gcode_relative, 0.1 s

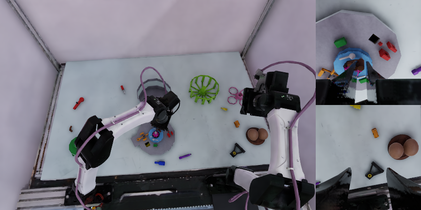R 251 -384 215, 49 -12 -86, -23 -97 0, 51. L 267 -24 67, 23 -15 -96, -47 -88 2, 10. Camera -91 5 923, 49 -2 -87, -7 -100 -1

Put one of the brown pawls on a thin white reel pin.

T1 G91 G1 X0.0 Y0.0 Z0.0 A0.0 B0.0 C0.0 S51.7
T2 G91 G1 X0.0 Y-0.2 Z-1.7 A0.0 B0.0 C0.0 S0.0
